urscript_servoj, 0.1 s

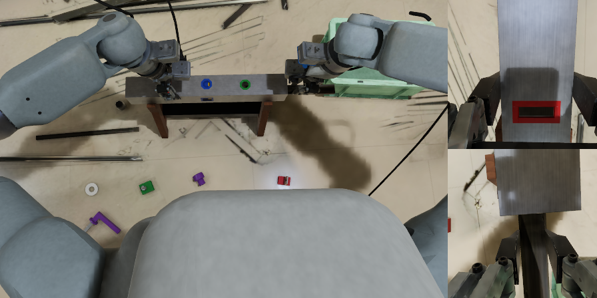R joints 34 43 -101 98 45 -27 -36, 420 -174 256, -1 25 -97, 100 -1 -1, 25. L joints 0 -38 54 -99 -14 40 58, 424 145 267, 0 -26 -97, -100 -1 0, 59. Camera 101 26 1196, 16 0 -99, -2 -100 0
servoj([0.5945, 0.7439, -1.7548, 1.7037, 0.7777, -0.4652, -0.6300]) # right
rq_move(192) # right
servoj([-0.0071, -0.6569, 0.9486, -1.7239, -0.2401, 0.7006, 1.0057]) # left
rq_move(106) # left

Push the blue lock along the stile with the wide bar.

servoj([0.6123, 0.7815, -1.7809, 1.7075, 0.8202, -0.4566, -0.6001]) # right
rq_move(255) # right
rq_move(210) # left
